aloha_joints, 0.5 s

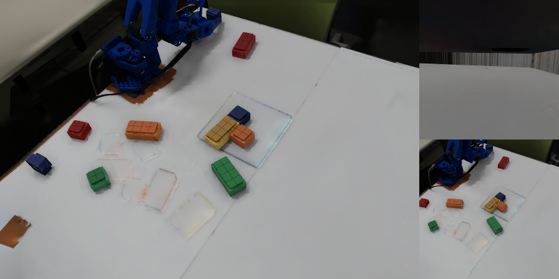R joints -86 35 68 -85 93, 12 240 18, 7 95 -30, -100 7 -3, 52. Camera 515 -321 536, -44 41 -80, 78 62 -11
[-1.502, 0.619, 1.183, -1.480, 1.629, 0.45]

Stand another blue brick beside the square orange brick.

[-1.503, 0.625, 1.169, -1.491, 1.625, 0.00]
